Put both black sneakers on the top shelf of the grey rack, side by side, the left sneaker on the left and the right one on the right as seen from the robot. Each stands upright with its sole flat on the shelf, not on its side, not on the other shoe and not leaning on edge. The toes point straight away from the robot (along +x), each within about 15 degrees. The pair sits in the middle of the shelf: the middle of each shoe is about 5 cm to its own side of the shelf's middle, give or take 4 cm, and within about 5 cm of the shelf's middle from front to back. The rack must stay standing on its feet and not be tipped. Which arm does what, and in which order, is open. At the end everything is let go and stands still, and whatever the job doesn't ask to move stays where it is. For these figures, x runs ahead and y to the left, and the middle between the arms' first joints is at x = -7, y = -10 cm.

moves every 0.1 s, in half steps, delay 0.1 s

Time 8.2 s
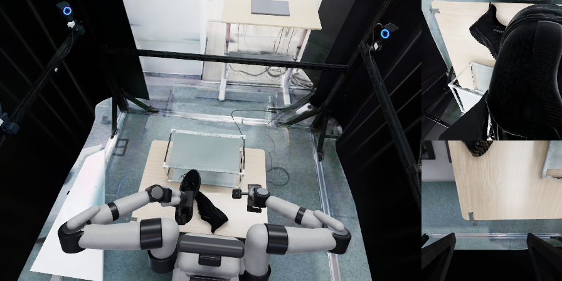C556 R551799353502600502511498599089e599711293 L476780347536592518407534509008e397694292

L476518553506504509492e500516533
L471518576510504511492e501520543
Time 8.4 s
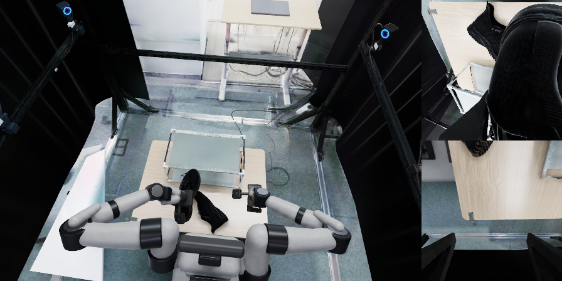C556 R551799353502600502511498599089e599711293 L474782352533592519406532511008e397696295

L472518586510508511492e505526553
L474514602510508511492e508530562
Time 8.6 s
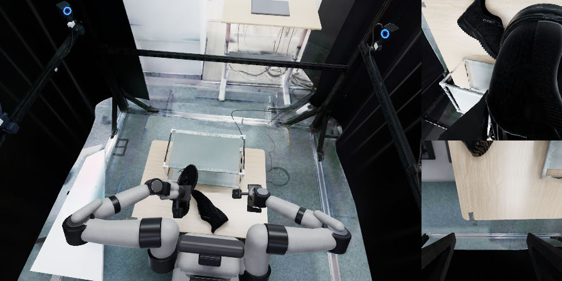C556 R551799353502600502511498599089e599711293 L470784360530593521405528514008e397698300

L476512613511506509492e514532568
L486508619511506509492e519536571
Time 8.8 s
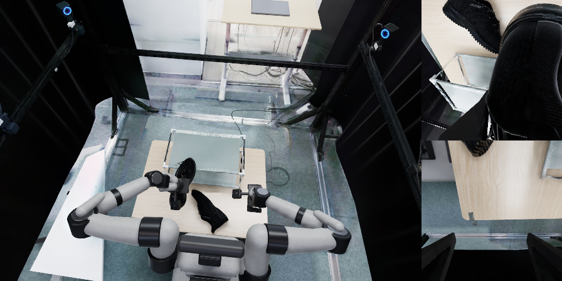C556 R551799353502600502511498599089e599711293 L467786371527593523404524517008e398701306

L492502625510504506492e526538575
L500494630511502505492e532538577
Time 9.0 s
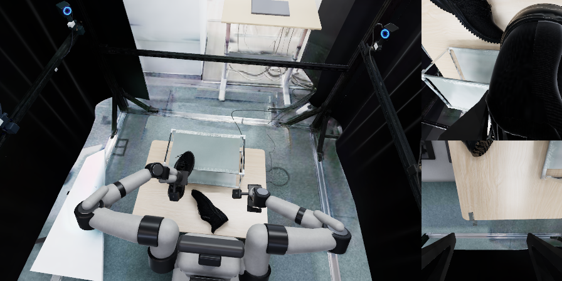C556 R551799353502600502511498599089e599711293 L466786383525593526404520519008e400705313

L506492625508502503492e539540577
L517486619506500499492e546540574
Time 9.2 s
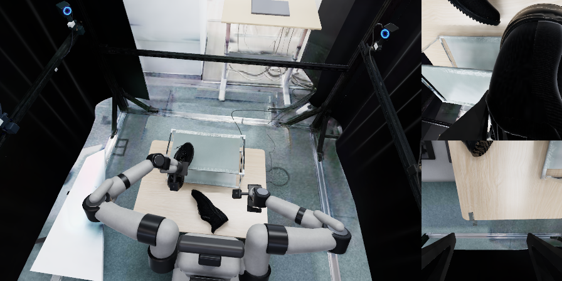C556 R551799353502600502511498599089e599711293 L465786395523593528404518520008e404708321

L527486611503498495492e552538571
L532488599502496494492e557534567
